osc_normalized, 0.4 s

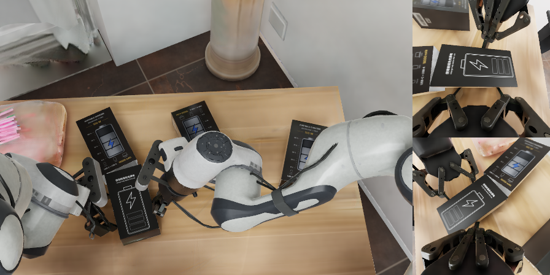R 417 107 54, 4 40 -92, 94 -32 -10, 0. L 396 223 25, 0 -50 -87, -95 -28 16, 87. Camera -31 -9 1274, 46 -1 -89, -2 -100 0

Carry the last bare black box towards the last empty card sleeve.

[0.043, 0.027, -0.007, 0.014, 0.022, 0.001, 1.00, 0.043, 0.013, 0.000, 0.011, 0.024, 0.010, -1.00]
